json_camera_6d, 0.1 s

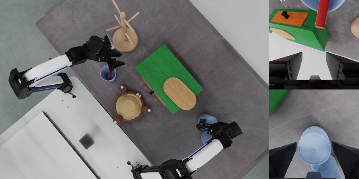R 385 167 1188, 5 -22 97, 98 18 -1, 76. L -64 -146 1130, 81 7 58, -29 -81 50, 51. Camera 1286, 0 -11 -99
{"right": {"position": [0.385, 0.167, 1.188], "rotation": [0.177, -0.958, -0.227, 0.983, 0.185, -0.012], "gripper": 0.076}, "left": {"position": [-0.064, -0.146, 1.130], "rotation": [-0.510, 0.575, 0.639, -0.288, -0.815, 0.503], "gripper": 0.051}}

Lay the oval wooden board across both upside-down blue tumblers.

{"right": {"position": [0.385, 0.166, 1.176], "rotation": [0.177, -0.958, -0.227, 0.983, 0.185, -0.015], "gripper": 0.076}, "left": {"position": [-0.064, -0.146, 1.130], "rotation": [-0.511, 0.576, 0.638, -0.289, -0.814, 0.504], "gripper": 0.050}}
